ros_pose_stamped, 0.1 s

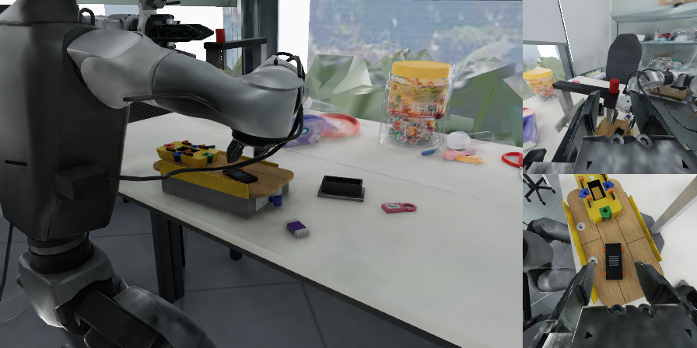R 240 -125 98, 13 62 -77, 98 -21 -1, 54. L 240 -30 302, 38 -93 1, -93 -38 2, 41. Camera -289 -607 359, 71 59 -38, 64 -77 0
right_pose: {position: {x: 0.2396, y: -0.1248, z: 0.0979}, orientation: {x: -0.734, y: -0.589, z: -0.262, w: 0.215}}
right_gripper: {position: 0.0540}
left_pose: {position: {x: 0.2402, y: -0.0298, z: 0.3020}, orientation: {x: 0.588, y: -0.387, z: 0.586, w: 0.401}}
left_gripper: {position: 0.0408}

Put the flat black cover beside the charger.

right_pose: {position: {x: 0.2400, y: -0.1208, z: 0.0815}, orientation: {x: -0.735, y: -0.588, z: -0.262, w: 0.214}}
right_gripper: {position: 0.0431}
left_pose: {position: {x: 0.2404, y: -0.0298, z: 0.3022}, orientation: {x: 0.588, y: -0.387, z: 0.587, w: 0.400}}
left_gripper: {position: 0.0422}
